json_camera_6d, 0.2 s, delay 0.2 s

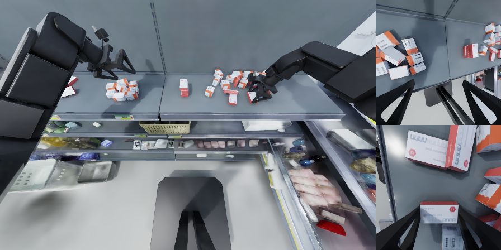R 336 -149 547, -28 48 83, 3 -86 51, 68. L -257 -203 420, 38 17 91, 92 -7 -37, 99. Base. Camera 409, 0 -51 -86
{"right": {"position": [0.336, -0.149, 0.547], "rotation": [-0.958, -0.173, -0.227, 0.034, -0.860, 0.510], "gripper": 0.068}, "left": {"position": [-0.257, -0.203, 0.420], "rotation": [-0.002, -0.983, 0.184, 0.925, -0.072, -0.374], "gripper": 0.099}, "base": [0.000, 0.000, 0.000]}

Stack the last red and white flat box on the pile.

{"right": {"position": [0.337, -0.148, 0.545], "rotation": [-0.962, -0.169, -0.215, 0.034, -0.855, 0.518], "gripper": 0.062}, "left": {"position": [-0.257, -0.203, 0.420], "rotation": [-0.002, -0.983, 0.183, 0.924, -0.072, -0.375], "gripper": 0.099}, "base": [0.000, 0.000, 0.001]}
